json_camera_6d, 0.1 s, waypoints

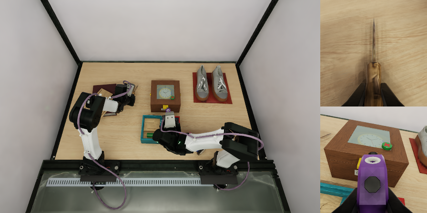R 48 59 926, -4 -67 74, 98 -15 -9, 24. L -183 -67 1124, 24 -27 93, 95 28 -16, 19. Camera 961, 1 -50 -86
{"right": {"position": [0.048, 0.059, 0.926], "rotation": [-0.170, -0.726, -0.666, 0.985, -0.150, -0.089], "gripper": 0.024}, "left": {"position": [-0.183, -0.067, 1.124], "rotation": [0.221, -0.921, -0.320, 0.945, 0.283, -0.162], "gripper": 0.019}}

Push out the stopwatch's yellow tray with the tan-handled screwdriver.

{"right": {"position": [0.044, 0.050, 0.922], "rotation": [-0.073, -0.709, -0.701, 0.997, -0.069, -0.035], "gripper": 0.000}, "left": {"position": [-0.186, -0.066, 1.126], "rotation": [0.214, -0.924, -0.317, 0.949, 0.274, -0.157], "gripper": 0.000}}
